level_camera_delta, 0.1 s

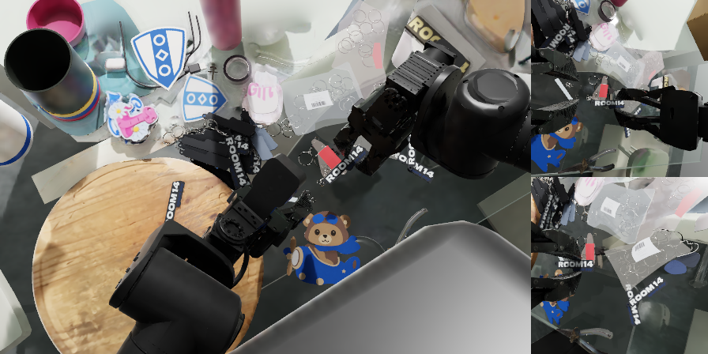R 139 905 197, -18 97 -18, 70 0 -71, 20. L 41 880 146, 42 79 45, 74 0 -68, 32. Camera 972, 0 98 18, 100 0 0

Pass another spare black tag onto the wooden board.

R473494492499501501493 L524503510501506500502
